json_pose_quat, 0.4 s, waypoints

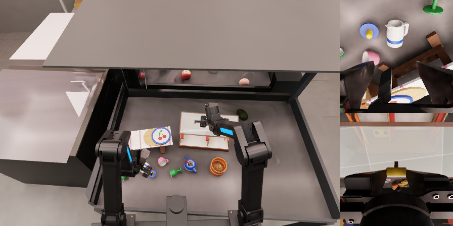R 487 -184 306, 62 -8 -78, 13 99 1, 38. L 309 204 146, 41 -8 -91, 49 86 14, 67. Camera -84 30 1219, 57 0 -82, -3 -100 -2
{"right": {"position": [0.487, -0.184, 0.306], "rotation": [0.331, 0.061, 0.942, -0.019], "gripper": 0.038}, "left": {"position": [0.309, 0.204, 0.146], "rotation": [0.211, 0.263, 0.941, 0.016], "gripper": 0.067}}

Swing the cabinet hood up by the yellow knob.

{"right": {"position": [0.580, -0.199, 0.348], "rotation": [0.370, 0.060, 0.927, -0.025], "gripper": 0.026}, "left": {"position": [0.329, 0.198, 0.087], "rotation": [0.186, 0.289, 0.939, 0.009], "gripper": 0.066}}
